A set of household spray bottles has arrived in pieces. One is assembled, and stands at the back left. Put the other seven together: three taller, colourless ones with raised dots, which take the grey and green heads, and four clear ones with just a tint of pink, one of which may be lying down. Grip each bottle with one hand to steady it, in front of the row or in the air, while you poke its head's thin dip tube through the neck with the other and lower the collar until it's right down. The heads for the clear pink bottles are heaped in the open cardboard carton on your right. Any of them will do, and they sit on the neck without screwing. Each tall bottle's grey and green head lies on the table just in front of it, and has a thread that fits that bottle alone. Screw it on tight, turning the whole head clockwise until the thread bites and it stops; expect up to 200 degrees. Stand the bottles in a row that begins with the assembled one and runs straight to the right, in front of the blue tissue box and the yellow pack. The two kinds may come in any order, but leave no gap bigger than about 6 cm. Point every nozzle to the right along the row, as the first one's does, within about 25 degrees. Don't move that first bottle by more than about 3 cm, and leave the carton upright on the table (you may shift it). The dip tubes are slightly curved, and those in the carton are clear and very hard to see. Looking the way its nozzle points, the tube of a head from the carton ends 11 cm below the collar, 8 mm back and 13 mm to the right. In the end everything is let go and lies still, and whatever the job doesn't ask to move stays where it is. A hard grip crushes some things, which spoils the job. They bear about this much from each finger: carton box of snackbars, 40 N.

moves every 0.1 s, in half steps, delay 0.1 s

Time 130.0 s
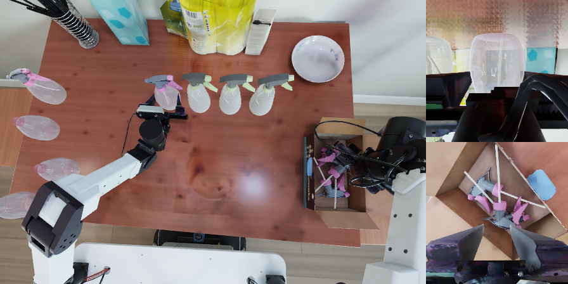C579 R584650258513599497435511575043 L450665324509524597400499509077

hold
hold
L502500500500500500514
L502500500500500500511
L500500500500500500510
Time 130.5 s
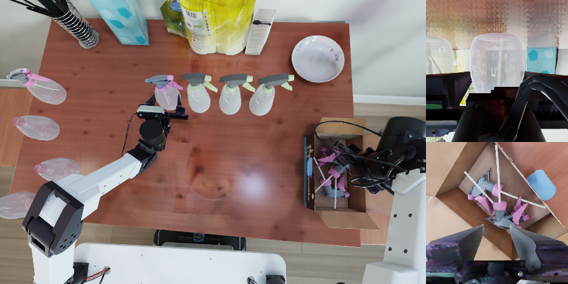C579 R584650258513599497435511575043 L451666323510526596401498510082

L493480505506496497500
L491474509508496497500
L491478507506496497500
L493482505
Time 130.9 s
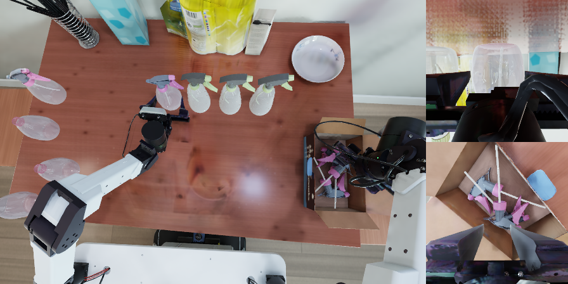C579 R584650258513599497435511575043 L452667323510527596401498511087

L494476475
L493470447
L498472450
L493474447502498498500
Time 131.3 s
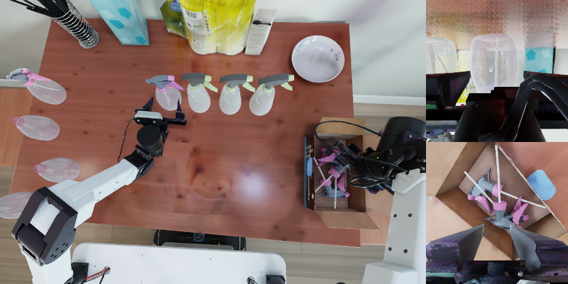C579 R584650258513599496435511575043 L450663318509525596401498510087

L477478440500494500500
L480478452500494500500
L467480461500490498500
L449488459498486498500
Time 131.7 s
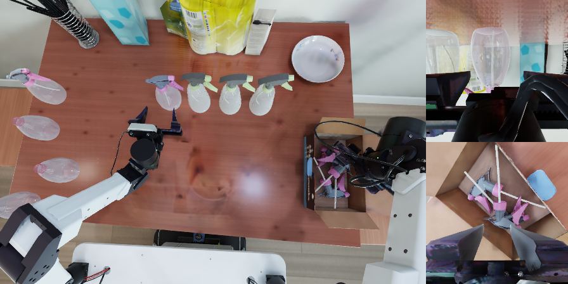C579 R584650258513599496435511575043 L446659308507525597400498507087

L436488454500482498500
L456490472502488498500
L454490472500488498500
L445490465500486498500
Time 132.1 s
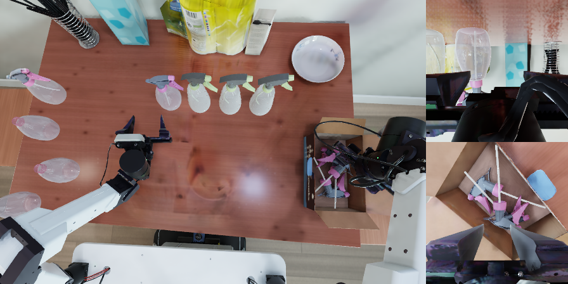C579 R584650258513599496435511575043 L437657301498525597400498499087

L433486460500480498500
L452492472500486498500
L452492470500486498500
L443494463498484498500
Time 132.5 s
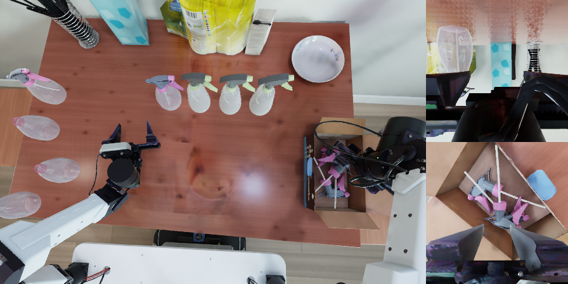C579 R584650258513599496435511575043 L427654295489525596401498490087

L431488460500480498500
L450492472500486498500
L450496470498488500500
L443494463498486500500
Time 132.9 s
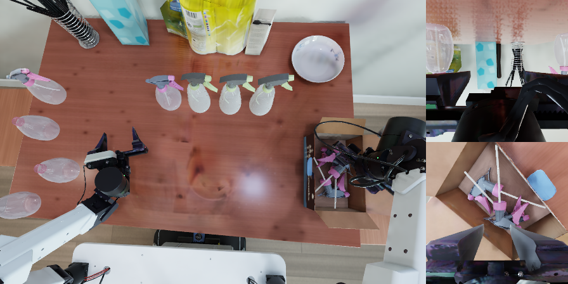C579 R584650258513599496435511575043 L417652288480525595402499480087

L432490456498482500500
L452494470498486500500
L452496470498486500500
L443496463498484500500
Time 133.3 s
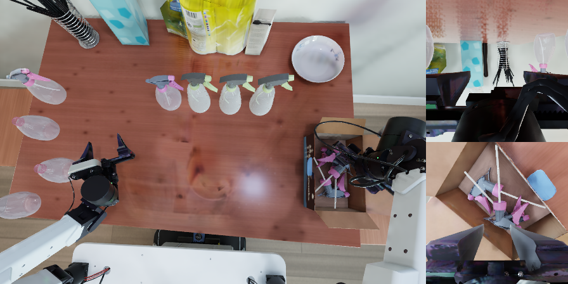C579 R584650258513599496435511575043 L407650282472525593404499471087

L430492456498480500500
L451494468500486498500
L451496468498486500500
L443496463498486500500
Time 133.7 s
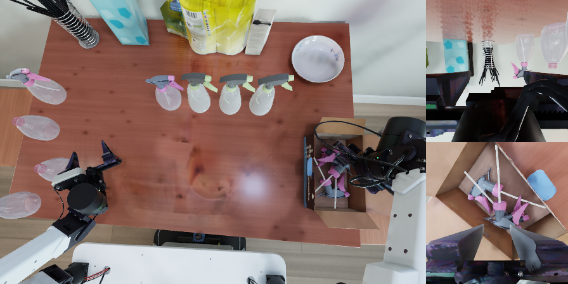C579 R584650258513599496435511575043 L396649275463525589408500462087

L432492456498482500500
L453496468498486500500
L453496468498486500500
L443496461498486500500
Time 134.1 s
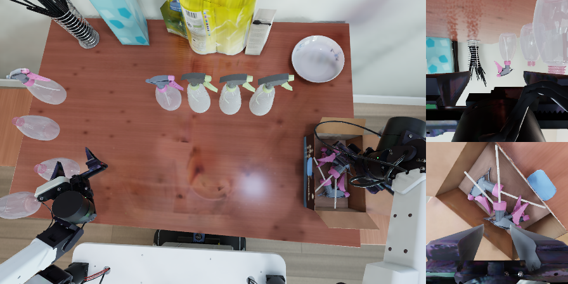C579 R584650258513599496435511575043 L386647269455526586412500453087

L436494456498482500500
L453498468498486500500
L460500472496490500500
L462498473498490500500
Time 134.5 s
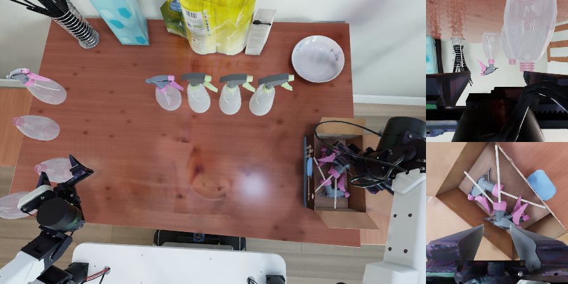C579 R584650258513599496435511575043 L376645262447526581416500445087

L468498475498492500500
L474500482498494500500
L479500484498494500500
L483502486
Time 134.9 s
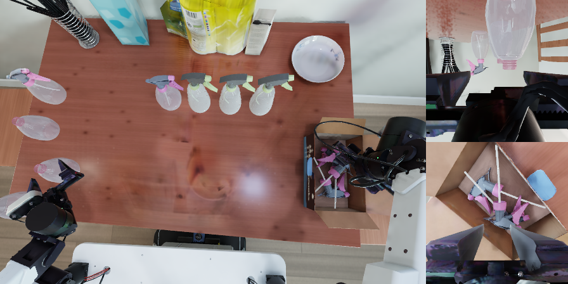C579 R584650258513599496435511575043 L370644259443526578420500441087

L485502489498498500500
L487502491498498500500
L489502491498498500500
L489502489496498500500
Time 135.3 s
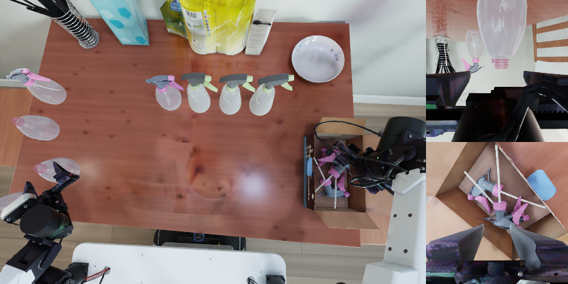C579 R584650258513599496435511575043 L367644257441526576421501438087

L493502491
L496504496
hold
hold
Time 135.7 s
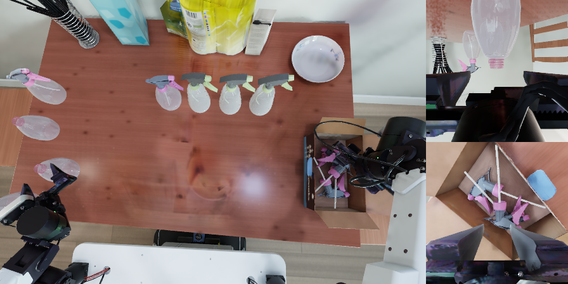C579 R584650258513599496435511575043 L366644256440527575422500437087

hold
hold
R500526498 L495532508
R500552498 L489558515
R502542502 L493540513
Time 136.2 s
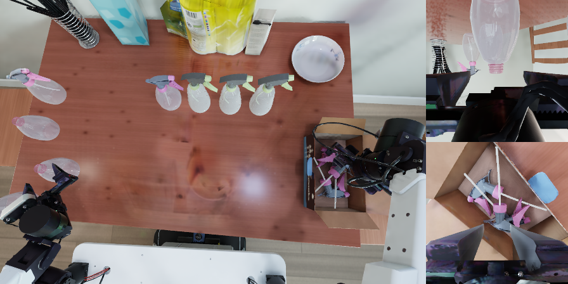C579 R583653257513599495435512575043 L365648256440528575422499437087

R503536506 L495526516508500499500
R504536504 L493532515506500499500
R502540502 L491536513
R504524502 L497516512
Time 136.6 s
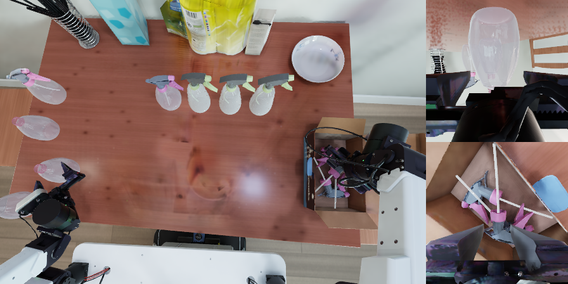C579 R583661257513599495435512575043 L363657258440529574422499437087

R504520502 L497512510
R502518502 L497516508
R502520500 L495518506
R502514500 L497512506
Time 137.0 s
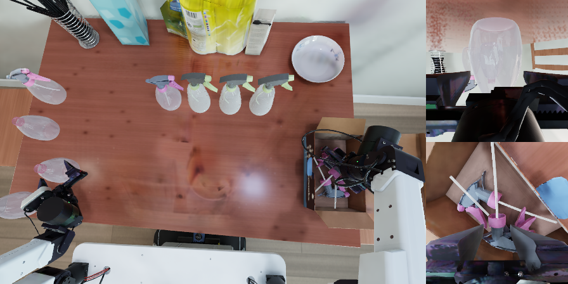C579 R583665257513599496435512575043 L362661260440528575422500437087

R502512500 L497510506
R502512500 L498510504
R502516500 L498512504
R502516500 L497512506
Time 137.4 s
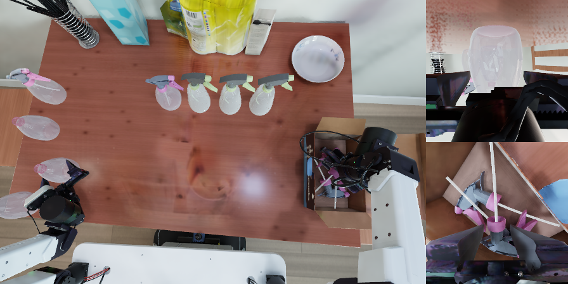C579 R583667257513599496435512575043 L362663260440528575422500437087

R504512500 L498510504
R504506500 L500502504
R502502500
hold
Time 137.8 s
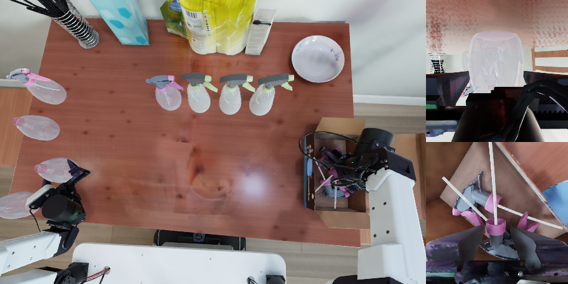C579 R583669257513599496435512575043 L361665261440528575422500438087

hold
hold
R502500500500500502460 L500500500500500500460
R500500500500500502460 L500502500500500500460
R500500500500500502471 L500502498500500500460
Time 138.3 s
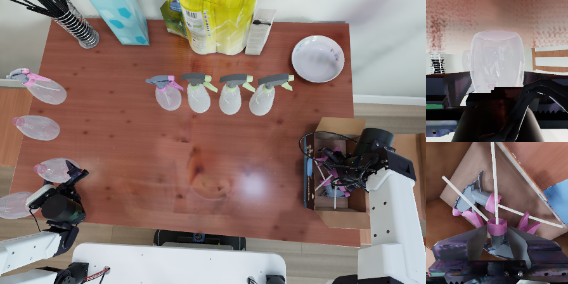C579 R584669257513599496435512576029 L361665261440527575422501438076

R498500502500500502472 L500502498500500500460
R498498502500500502472 L500502498500500500460
R498498500500500500472
R500478504 L502474500
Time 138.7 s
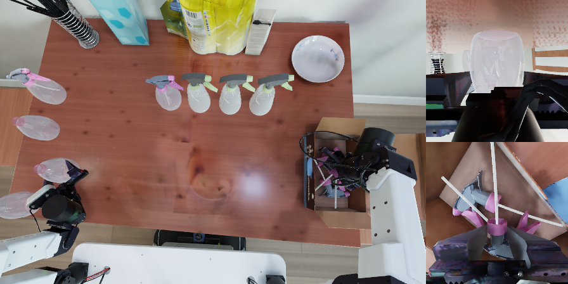C579 R584669257513599496435511576029 L361664261440527575422501438076

R501456508 L504448498498504500490
R503438510 L530452499498520500490
R500436504 L554476497494536501490
R496422500 L580494499496554502490
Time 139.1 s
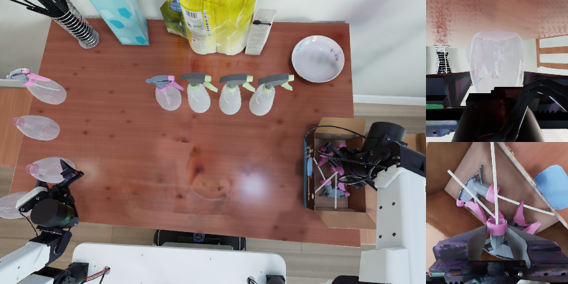C579 R585661259513599497435511575029 L364657261446527580418502443075

R492412497500498502490 L594496500500562502490
R468418493507486507490 L604496501502568502490
R445432489515476511490 L606490501504568500490
R414446492527462516490 L604490499504568500490
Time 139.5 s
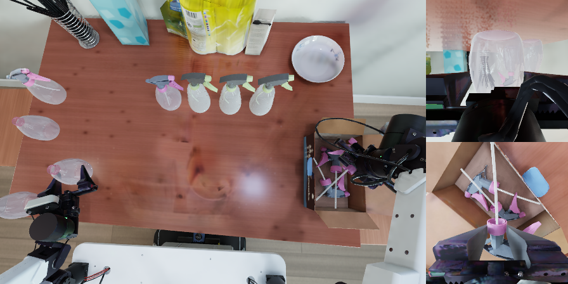C579 R582646259511599501432507573029 L381657260480529594402500479075

R398456495534452519490 L604492499502568500490
R390460498538446519490 L607492497502570500490
R389460502543446518490 L607490495504570498490
R393460503543446518490 L605490495504570498490
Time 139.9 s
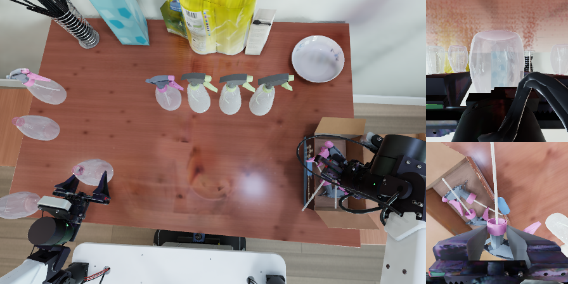C579 R563638256496598522415486550029 L400658259521530593402501521075

R395460503543446516490 L605488495504570498490
R396460501543446516490 L605488495506570499490
R396458501543444516490 L605492491504568500490
R396456501543444516490 L605492489504570500490
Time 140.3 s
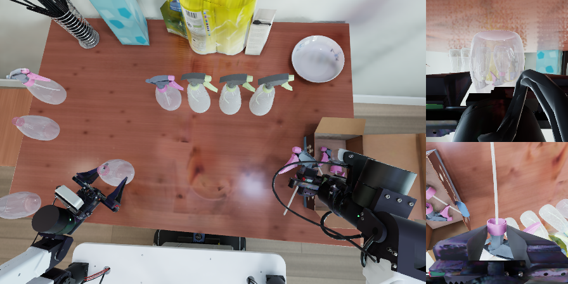C579 R543631255476588540407468515029 L419657258558529576420503560075

R394456501545444516490 L604494487504570500490
R396456497545444516490 L600498485502570500490
R396454497545446516490 L600498483502570498490
R398454497545446516490 L600498483500570498490
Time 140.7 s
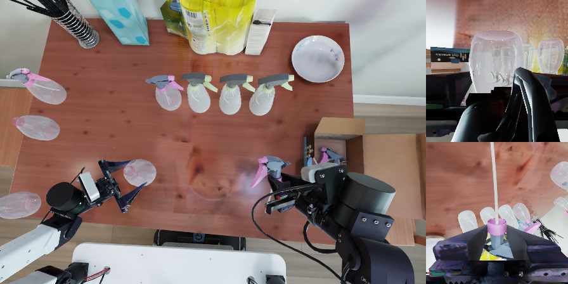C579 R525625253452573548412460474029 L438656257585528545453502588075

R398454495547446516490 L598500481500570500490
R398454493549446516490 L592502480500568500490
R396450491549446516490 L588506478498566500490
R398450491549446518490 L566524480498550500490
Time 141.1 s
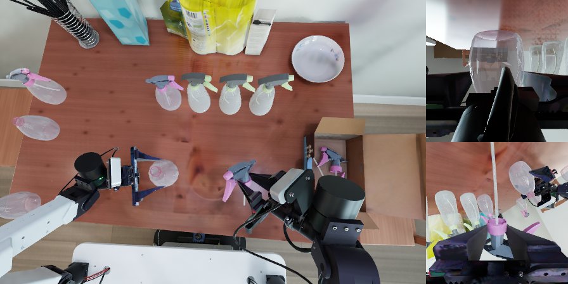C579 R506618251430555546430464438029 L456656256596528506494502600075

R400450491549448518490 L544540482498536500490
R403452489549448518490 L519544490500518500490
R403452489549448518490 L507536495500508498490
R403454487548448520490 L502530496
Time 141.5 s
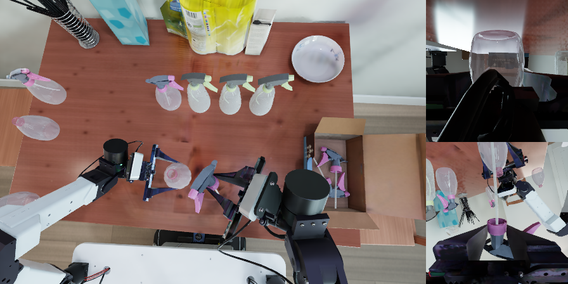C579 R488611250413536532458478412029 L464663254595529487512503599075

R403454485548448520490 L500528496
R441464489533466513490 L500524498
R476476494517484508490 L498522500495498506490
R496486496506496503490 L498524500495496508490
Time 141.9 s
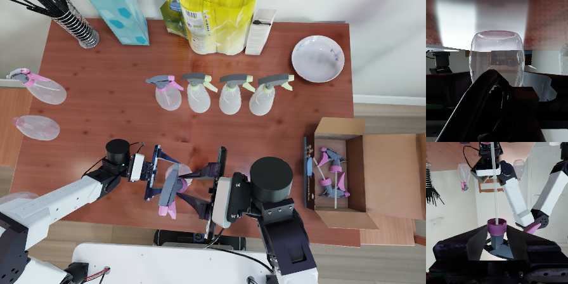C579 R474606248404523516483496402029 L464664253596524485516500599075

R496492496 L498524500495496508490
R498492496 L498522502495496508490
R498492496 L498522500495496508490
R498494496 L498522502495496508490
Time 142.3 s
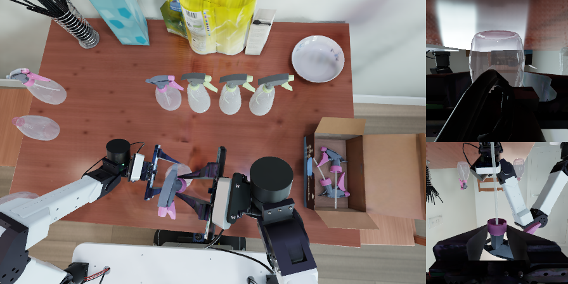C579 R474606248404522515484497401029 L464664253596524484516500599075

R498496498 L498522502495496508490
L498522502495494508490
L496522502495494508490
L496522502495494508490
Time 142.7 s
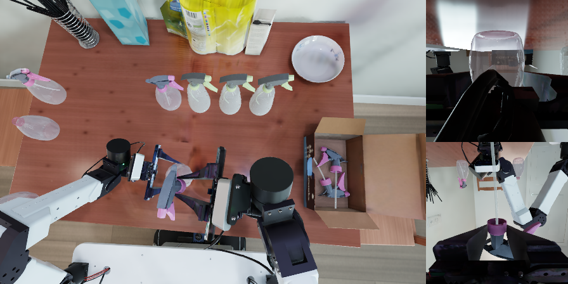C579 R474605248404522515484498401029 L464664253596524484517500599075

L498522502495494508490
L498522502495494508490
R475506508 L496522502495494508490
R450512516502502500490 L496522502495494508490
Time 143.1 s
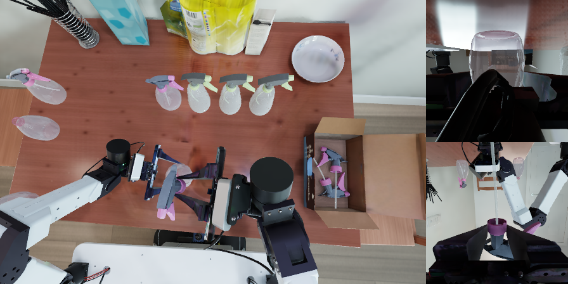C579 R473605248403521514485498401029 L464664253596524484517500599075

R438516523502508498490 L498522502495494510490
R439516527502510498490 L496522502495494510490
R456524524500510498490 L496522502495494510490
R472532520500508498490 L496522502495494510490
